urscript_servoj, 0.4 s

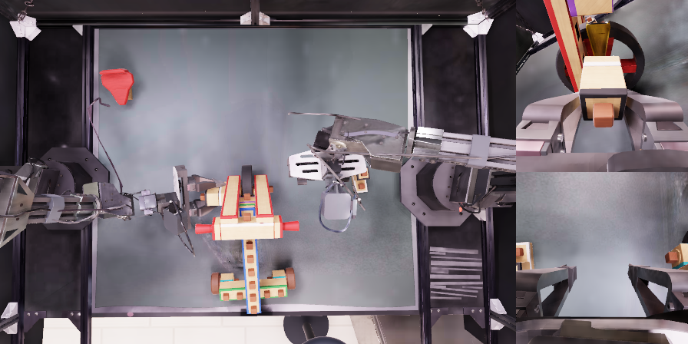R joints -13 1 23 20 71 -113, 12 -137 119, -34 2 -94, -6 100 4, 52. L joints -14 13 65 -24 -60 30, -11 80 64, 14 -93 -34, -90 2 -43, 31. Camera 0 -1 846, 4 -1 -100, -1 -100 1
servoj([-0.2236, 0.0152, 0.4025, 0.3453, 1.2353, -1.9800]) # right
rq_move(6) # right
servoj([-0.2482, 0.2340, 1.1323, -0.4174, -1.0521, 0.5255]) # left
rq_move(110) # left

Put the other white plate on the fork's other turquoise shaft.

servoj([0.0330, -0.1752, 0.6819, 0.0142, 1.0415, -1.6438]) # right
rq_move(2) # right
rq_move(255) # left
